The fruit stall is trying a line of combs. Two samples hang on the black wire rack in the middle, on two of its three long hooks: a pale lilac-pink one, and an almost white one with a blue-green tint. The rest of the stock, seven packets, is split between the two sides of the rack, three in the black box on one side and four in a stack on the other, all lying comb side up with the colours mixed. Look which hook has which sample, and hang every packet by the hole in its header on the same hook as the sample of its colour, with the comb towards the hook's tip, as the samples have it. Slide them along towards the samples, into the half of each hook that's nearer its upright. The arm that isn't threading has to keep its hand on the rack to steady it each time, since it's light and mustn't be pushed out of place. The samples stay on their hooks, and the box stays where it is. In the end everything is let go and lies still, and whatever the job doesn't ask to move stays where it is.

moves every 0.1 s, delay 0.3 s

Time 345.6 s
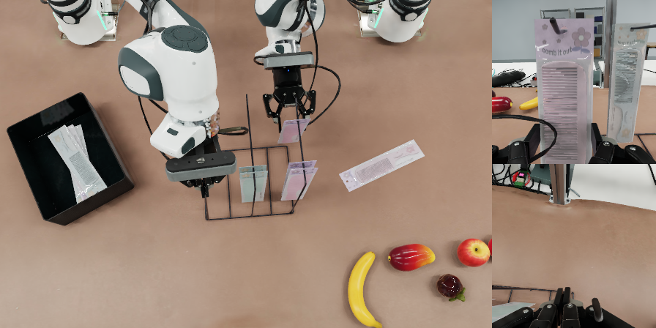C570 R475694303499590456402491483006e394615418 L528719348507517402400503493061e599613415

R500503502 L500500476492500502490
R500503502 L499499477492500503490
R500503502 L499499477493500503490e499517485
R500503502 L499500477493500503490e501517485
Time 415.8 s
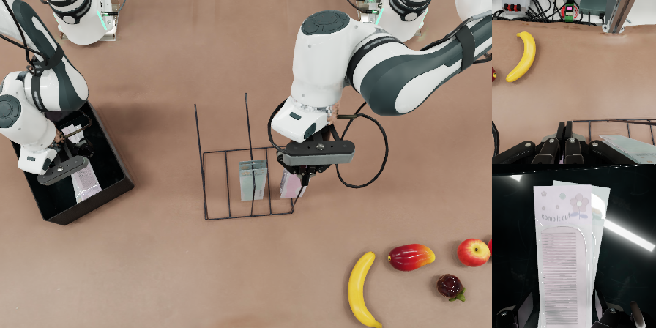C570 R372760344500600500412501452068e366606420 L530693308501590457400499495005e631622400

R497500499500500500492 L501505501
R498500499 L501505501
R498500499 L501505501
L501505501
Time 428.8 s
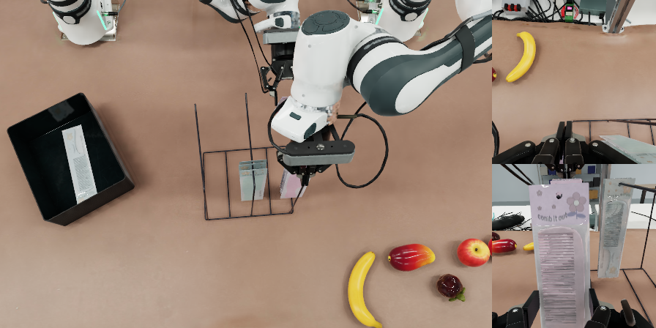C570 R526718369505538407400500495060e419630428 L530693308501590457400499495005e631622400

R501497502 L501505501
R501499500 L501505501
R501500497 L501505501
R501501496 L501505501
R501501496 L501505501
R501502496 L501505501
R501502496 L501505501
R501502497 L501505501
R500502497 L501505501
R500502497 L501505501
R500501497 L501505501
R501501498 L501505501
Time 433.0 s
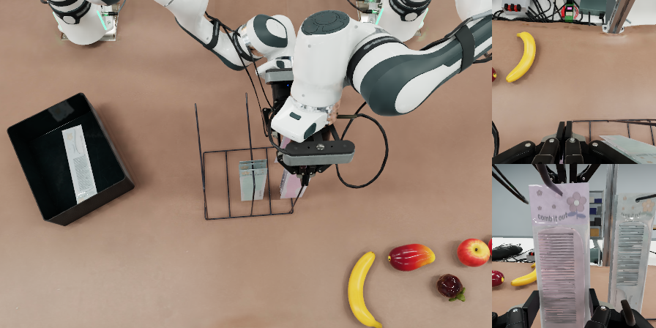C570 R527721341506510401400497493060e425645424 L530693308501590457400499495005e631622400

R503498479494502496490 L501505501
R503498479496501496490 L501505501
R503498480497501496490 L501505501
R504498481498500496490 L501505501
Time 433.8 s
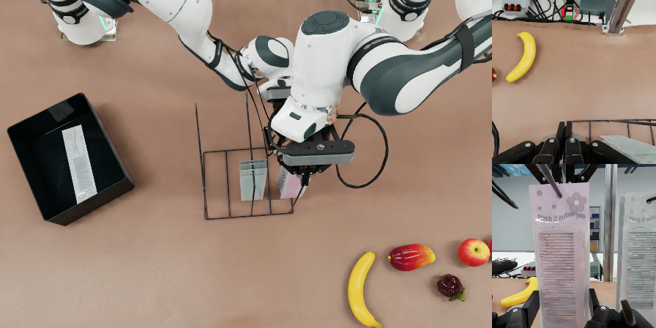C570 R528720327505500400400498495060e427654422 L530693308501590457400499495005e631622400

R502499499 L501505501
L501505501
L501505501
L501505501
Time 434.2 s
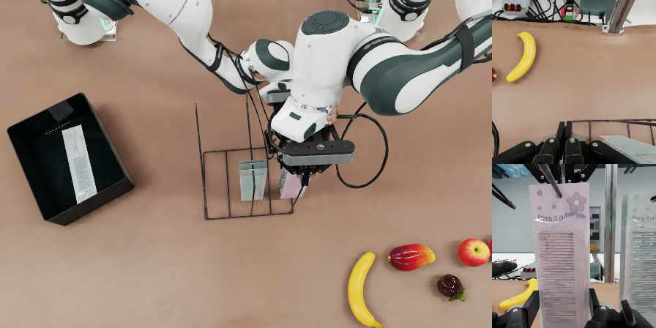C570 R528720326505500400400498495060e427655422 L530693308501590457400499495005e631622400

L501505501
L501505501
L501505501
L501505501
L501505501
L501505501
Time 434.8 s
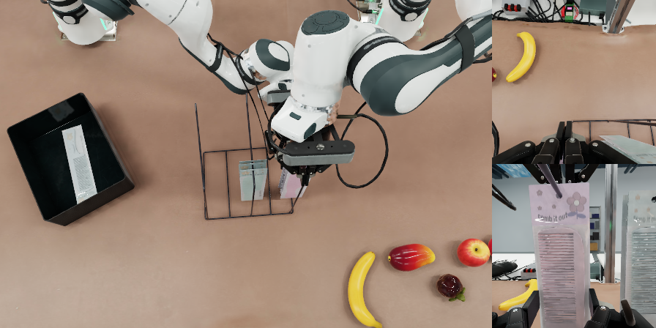C570 R528720326505500400400499495060e427655422 L530693308501590457400499495005e631622400

L501505501
L501505501
L501505501
R499500500500500500530 L501505501
R499500500500500500530 L501505501
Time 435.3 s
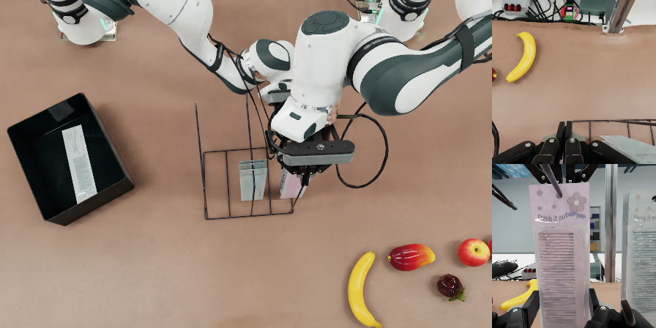C570 R529720326505500400400499495060e427655422 L530693308501590457400499495005e631622400

R499500501500500500530 L501505501
R499500501500500500520 L501505501
R498500506500500500508 L501505501
R498500511 L501505501
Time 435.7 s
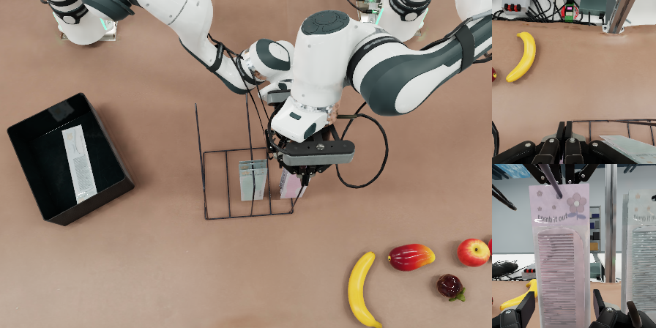C570 R529720326505500400400500495082e427655422 L530693308501590457400499495005e631622400

R492499523502501501500 L501505501
R485499534503501502500 L501505501
R465497543507503504500 L501505501
R447494549512504506500 L501505501
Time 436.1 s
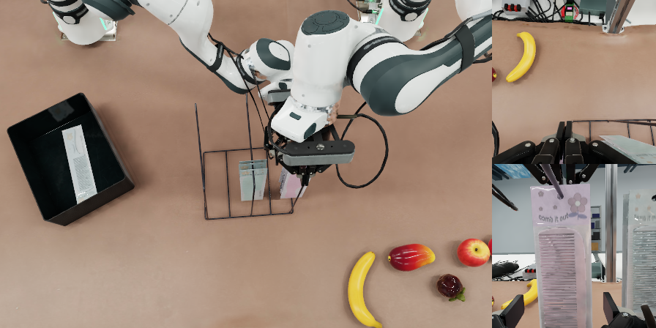C570 R529720327506500400400500494090e427655423 L530693308501590457400499495005e631622400

R424490547518506509500 L501505501
R406485543521506511500 L501505501
R391482535523505513500 L501505501
R384484530525504514500 L501505501
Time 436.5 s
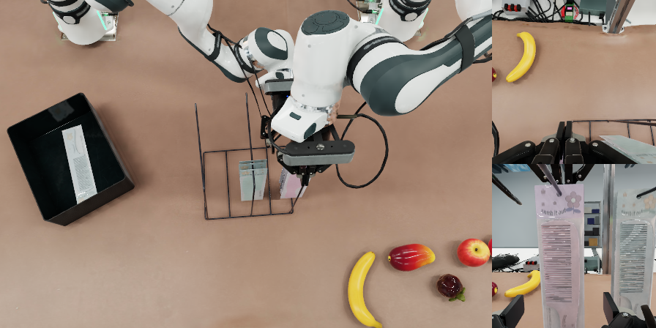C570 R524723338504508400400497496090e424645424 L530693308501590457400499495005e631622400

R380486525526503515500 L501505501
R379487523526503515500 L501505501
R381488521526502515500 L501505501
R383488521526501514500 L501505501
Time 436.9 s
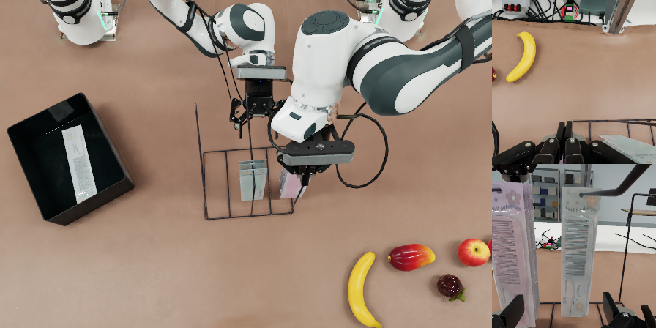C570 R502720344498527404400491500090e412625425 L530693308501590457400499495005e631622400

R386489519525501513500 L501505501
R387489518525501511500 L501505501
R390491516524500510500 L501505501
R394492514524499508500 L501505501
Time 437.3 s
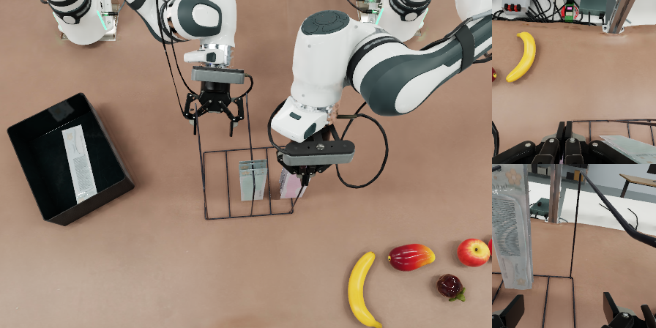C570 R468718346491554416402479497090e391605433 L530693308501590457400499495005e631622400

R399494511523499507500 L501505501
R405496510522499505500 L501505501
R414498509521498504500 L501505501
R422501509520498502500 L501505501
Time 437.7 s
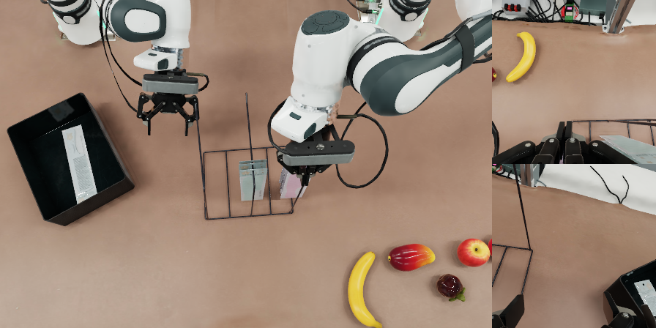C570 R439717346486573433404473491090e378595445 L530693308501590457400499495005e631622400

R428504509520497501500 L501505501
R433506508519497500500 L501505501
R436509507519496499500 L501505501
R438511506519496498500 L501505501
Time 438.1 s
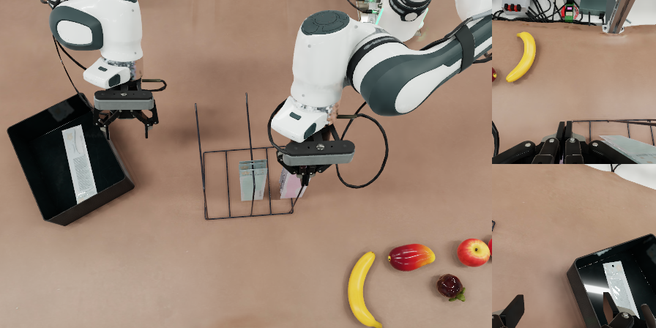C570 R416718345485585450405474484090e371592452 L530693308501590457400499495005e631622400

R439517505520495496500 L501505501
R440522504520495495500 L501505501
R441535503522495494500 L501505501
R444548501523495494500 L501505501
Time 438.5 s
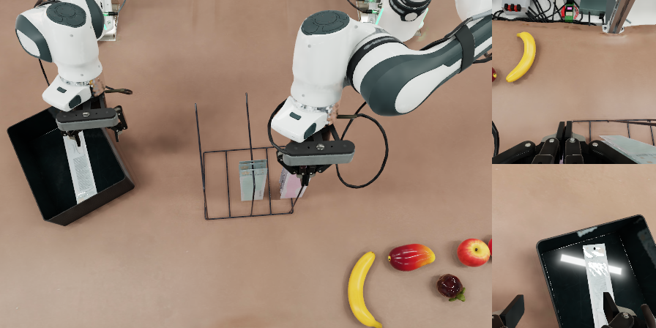C570 R397721344488594467405479476090e367592451 L530693308501590457400499495005e631622400

R455560498522495494500 L501505501
R465569495520495494500 L501505501
R479570495515496494500 L501505501
R489568497512497495500 L501505501
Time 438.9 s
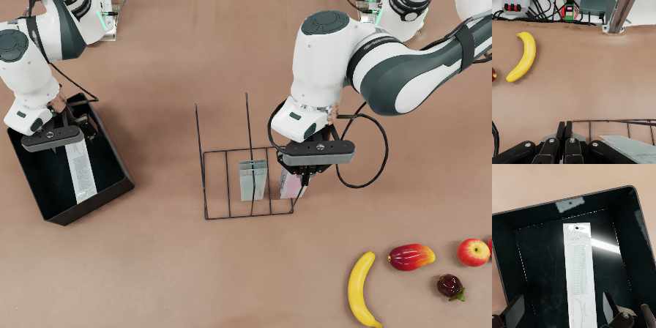C570 R380729344493598483405488470090e365594446 L530693308501590457400499495005e631622400

R497557498508498495500 L501505501
R502546499505499496500 L501505501
R504530500503499496500 L501505501
R505519501501499497500 L501505501
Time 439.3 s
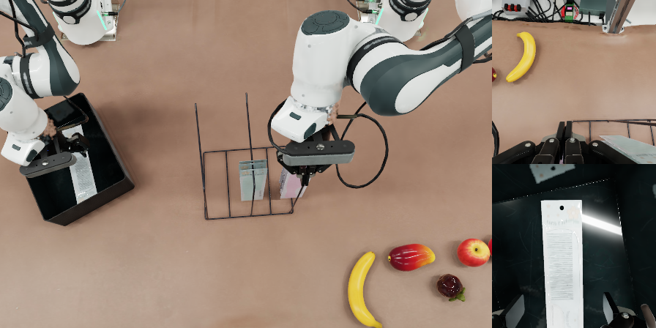C570 R370751342497600498406496465090e365601427 L530693308501590457400499495005e631622400

R505508501501499497500 L501505501
R505502502500500497500 L501505501
R504499503501500497500 L501505501
R504499504501500497500 L501505501
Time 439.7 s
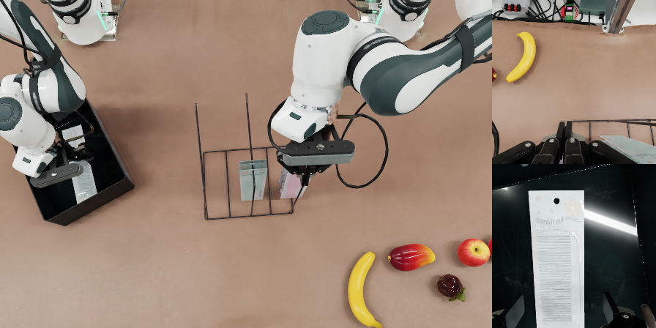C570 R370759342497600500406497465090e365606419 L530693308501590457400499495005e631622400

R504499505501500497500 L501505501
R504500505501500497500 L501505501
R504500505 L501505501
R503500505 L501505501
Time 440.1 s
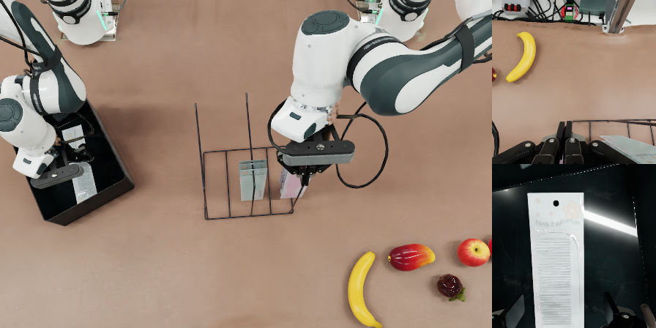C570 R371759341498600499406498465090e365607418 L530693308501590457400499495005e631622400

R502500505 L501505501
R501500505 L501505501
R500499504 L501505501
R499499503 L501505501
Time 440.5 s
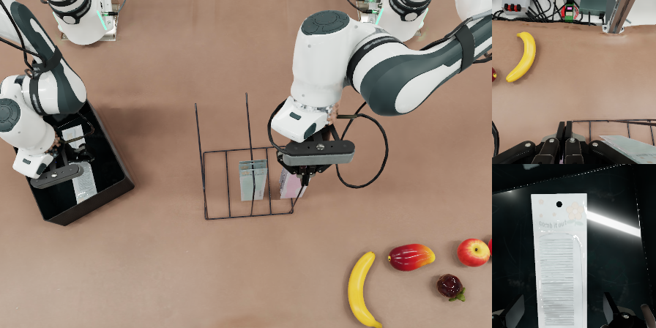C570 R372759341500600500406500465090e365607418 L530693308501590457400499495005e631622400

R499498502 L501505501
R500498501 L501505501
R500498501 L501505501
R500498501 L501505501
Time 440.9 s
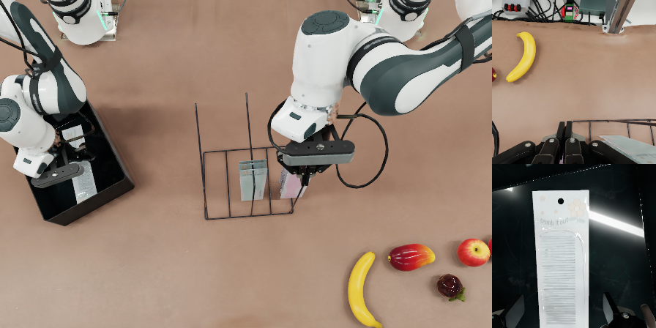C570 R372760342500600500406500465090e364607419 L530693308501590457400499495005e631622400

R500498501 L501505501
R500498501 L501505501
R500498501 L501505501
R500498501 L501505501
L501505501
L501505501
L501505501
L501505501
L501505501
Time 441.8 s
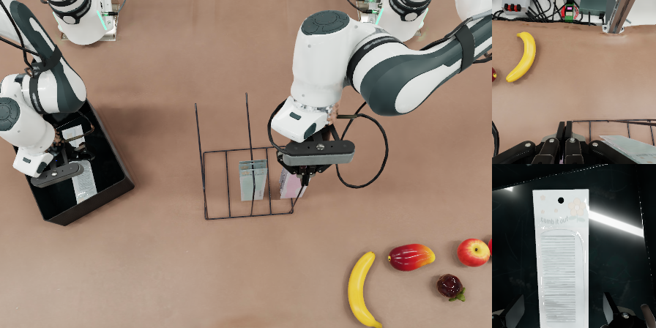C570 R372759342500600500406500465090e364606419 L530693308501590457400499495005e631622400

L501505501
R500502500 L501505501
R500503500 L501505501
R500505500 L501505501
R500506500 L501505501
R501508500500501500500 L501505501
R501509499 L501505501
R501508498 L501505501
R501508497 L501505501
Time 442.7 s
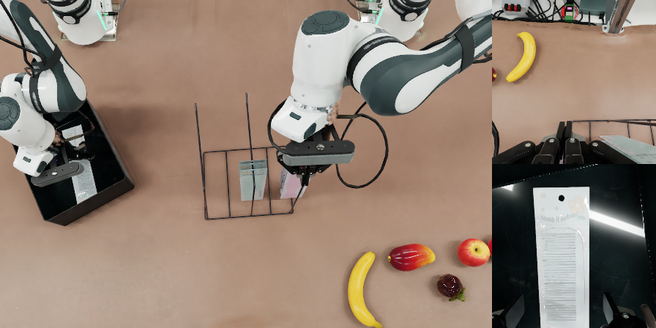C570 R371759343500600500406500465090e364606419 L530693308501590457400499495005e631622400

R501508496 L501505501
R501507496 L501505501
R501507496 L501505501
R501507496 L501505501
R501506495 L501505501
R501505495 L501505501
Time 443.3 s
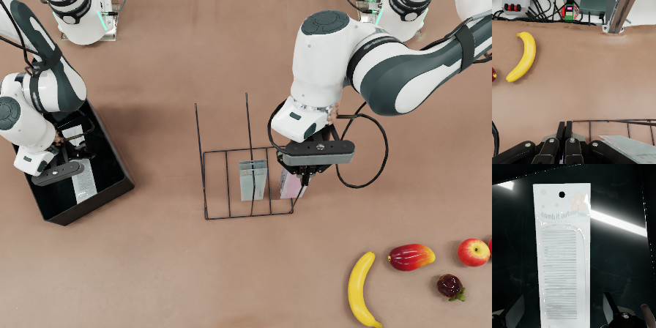C570 R371760344500600501406500465090e364606419 L530693308501590457400499495005e631622400

R501503496 L501505501
R501500496 L501505501
R501499496 L501505501
R500498498 L501505501
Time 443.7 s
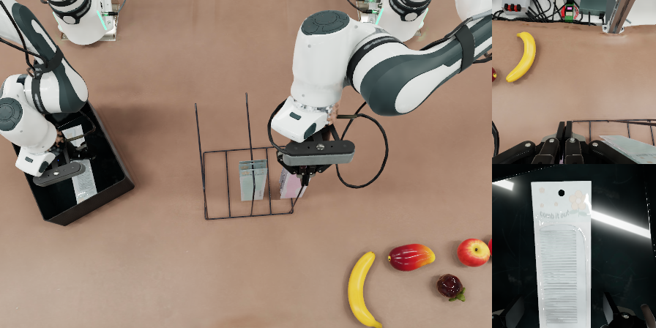C570 R372762344500600501406500465090e364607418 L530693308501590457400499495005e631622400

L501505501
L501505501
L501505501
L501505501
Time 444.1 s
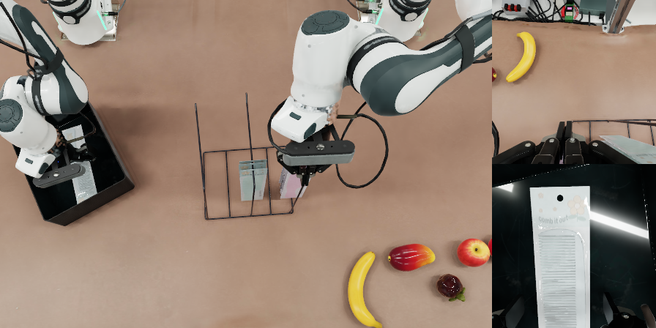C570 R372762342500600500406500466090e365607417 L530693308501590457400499495005e631622400

L501505501
L501505501
L501505501
L501505501
L501505501
L501505501
R499500502501500500463 L501505501
R500500501500500500463 L501505501
R500499501500500500463 L501505501
R500499500500500500477 L501505501
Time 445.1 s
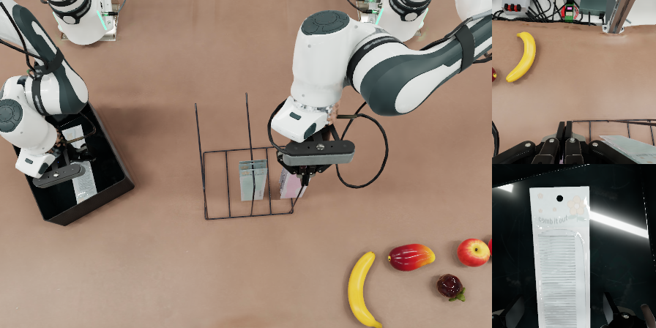C570 R372762342500600500406500466090e365607417 L530693308501590457400499495005e631622400

R501500501500500500492 L501505501
R503500501500500500492 L501505501
R502500501500500500492 L501505501
L501505501
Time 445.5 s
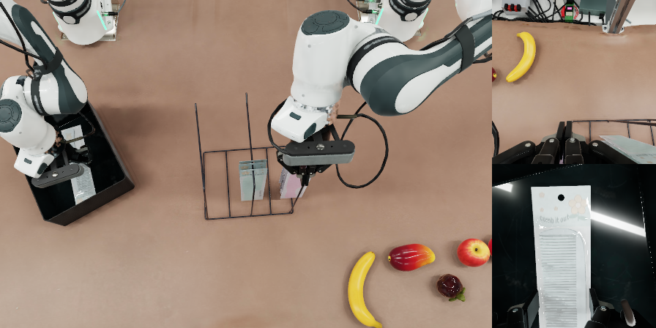C570 R371762342500600500406500466061e365607417 L530693308501590457400499495005e631622400

L501505501
L501505501
L501505501
L501505501
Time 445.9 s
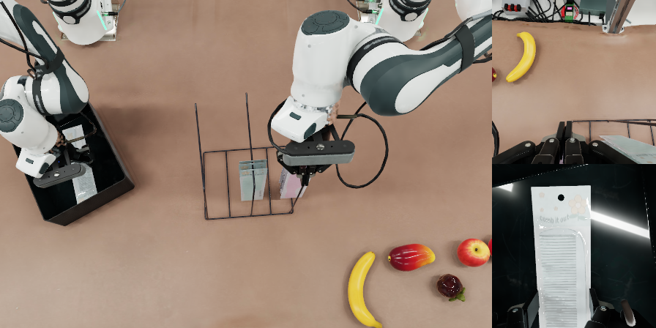C570 R372762343500600500406500466061e365607418 L530693308501590457400499495005e631622400

L501505501
L501505501
L501505501
L501505501
L501505501
L501505501
L501505501
L501505501
L501505501
L501505501
L501505501
L501505501
R499495500 L501505501
R499490500 L501505501
R500475500 L501505501
R501460501 L501505501
R506437503498501501490 L501505501
R510419506497502502490 L501505501
R519406513494505504490 L501505501
R528400520491507507490 L501505501
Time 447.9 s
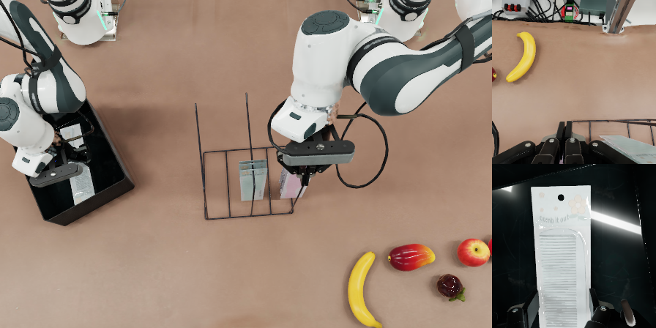C570 R371756342500600500406500467061e365604423 L530693308501590457400499495005e631622400

R539407528488509509490 L501505501
R546416534485510510490 L501505501
R552432537483511509490 L501505501
R555445538481511509490 L501505501
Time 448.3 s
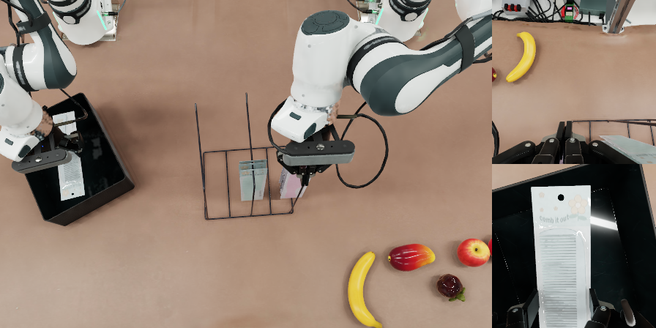C570 R376733343496600495404495474061e365596438 L530693308501590457400499495005e631622400

R559457537480511507490 L501505501
R561465535479510507490 L501505501
R565472534478508505490 L501505501
R567475532477507504490 L501505501
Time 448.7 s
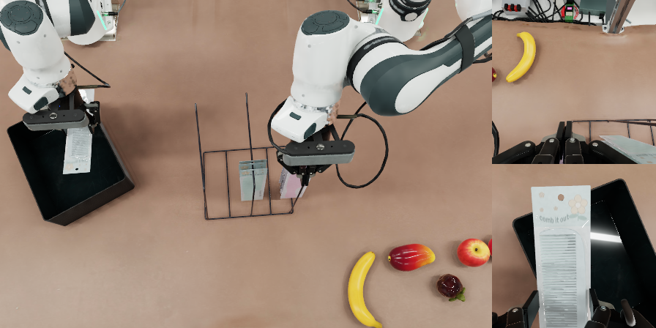C570 R393714352487597480402484488061e366591461 L530693308501590457400499495005e631622400

R570479531476505502490 L501505501
R572481529476504501490 L501505501
R574483528476502500490 L501505501
R575485525476501499490 L501505501
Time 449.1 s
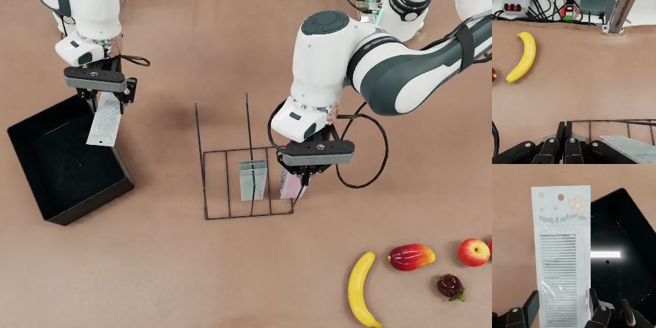C570 R413707363480590462402479502061e369591474 L530693308501590457400499495005e631622400

R578485521476499497490 L501505501
R582486518476497496490 L501505501
R587491516478495494490 L501505501
R591496516480493493490 L501505501
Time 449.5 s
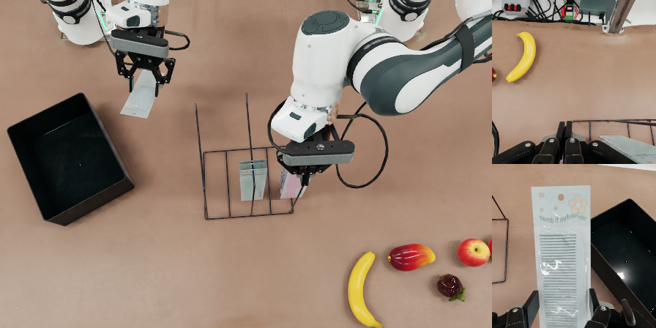C570 R434706374478579443403480511061e374592479 L530693308501590457400499495005e631622400

R591501513483492491490 L501505501
R591504512486491490490 L501505501
R593511508489490488490 L501505501
R594519506491490488490 L501505501
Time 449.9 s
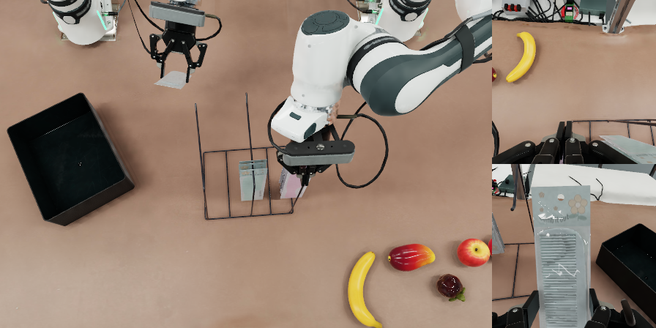C570 R454703381482560422402484510061e380593475 L530693308501590457400499495005e631622400

R586528501493490490490 L501505501
R577532497493491492490 L501505501
R561529487494493494490 L501505501
R548522478494495495490 L501505501
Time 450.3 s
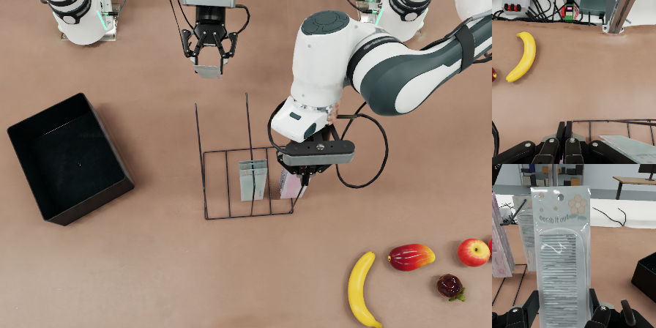C570 R480703384498544410400495500061e387599444 L530693308501590457400499495005e631622400

R534513476496497496490 L501505501
R524507477497498497490 L501505501
R518502484498499498490 L501505501
R516499490498498498490 L501505501
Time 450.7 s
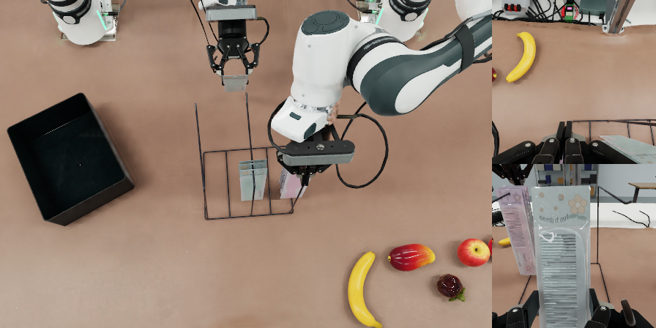C570 R492712381505540408400498494061e396608429 L530693308501590457400499495005e631622400

R515499495499498498490 L501505501
R515499496499498498490 L501505501
R515500496 L501505501
R515501494 L501505501
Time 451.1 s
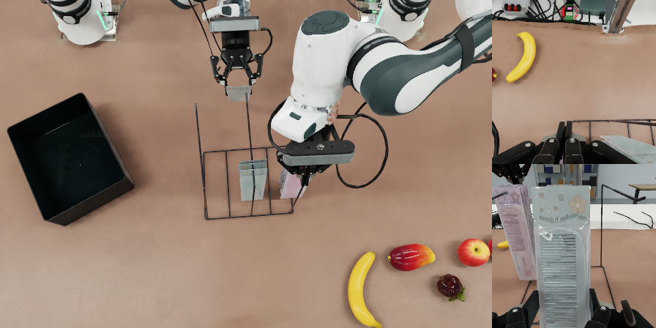C570 R493714375505538408400499494061e397611426 L530693308501590457400499495005e631622400

R515502495 L501505501
R515502497 L501505501
R515502499 L501505501
R516502499500497498490 L501505501
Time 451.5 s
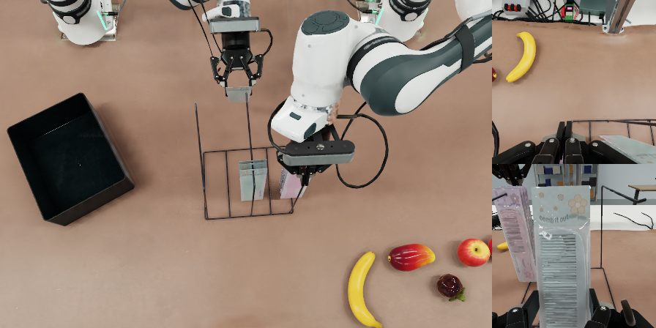C570 R493714374504538408400499495061e397612426 L530693308501590457400499495005e631622400

R516501499500497498490 L501505501
R515501499500497498490 L501505501
R513502500 L501505501
R509502500 L501505501
R505502500 L501505501
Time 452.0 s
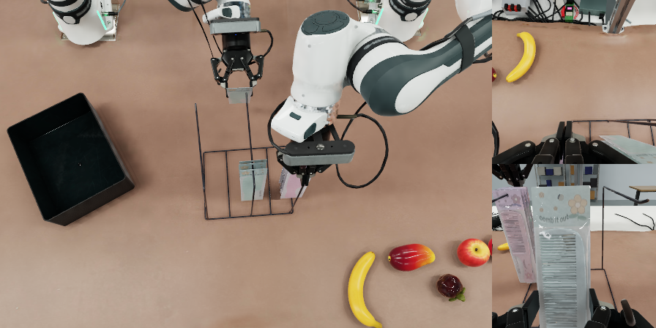C570 R494714374505538407400499494061e398612426 L530693308501590457400499495005e631622400

R502501500 L501505501
L501505501
L501505501
R499498500 L501505501
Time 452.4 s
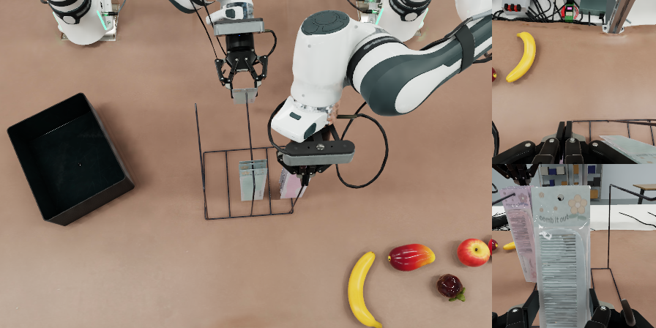C570 R497715374507538408400500492061e399613425 L530693308501590457400499495005e631622400

R499498500 L501505501
R499498500 L501505501
R499498500 L501505501
R499498500 L501505501
R499498500 L501505501
R499498500 L501505501
R500499499 L501505501
R501500499 L501505501
R501500498 L501505501
R501500498 L501505501
R501500498 L501505501
R501500498 L501505501
R501501497 L501505501
R501501498 L501505501
R501501498 L501505501
L501505501
L501505501
